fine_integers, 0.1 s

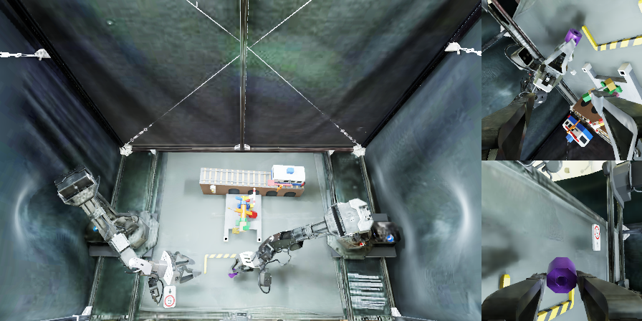R -155 33 68, -44 71 -55, -3 60 80, 30. L -149 166 200, -5 -83 -55, 56 44 -71, 59. Camera -228 7 1228, 44 0 -90, 0 -100 0
-15454,3278,6780,3227,-24424,-12183,2987,-14901,16553,19991,7841,24561,-13406,5918

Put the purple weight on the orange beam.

-16375,6278,8231,3364,-23230,-12777,1732,-18695,15152,18944,8452,23642,-13072,5992
